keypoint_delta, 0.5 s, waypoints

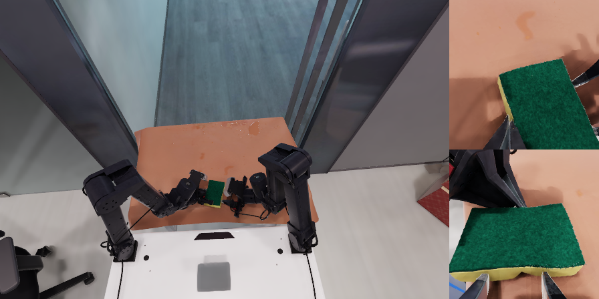R -8 917 382, -85 49 22, 26 1 97, 46. L -89 914 400, 49 69 54, 85 -23 -48, 0. Camera 935, -1 83 56, 100 1 0

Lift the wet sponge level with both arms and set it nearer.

R534454492492505468515505540 L476450509543488480446510531
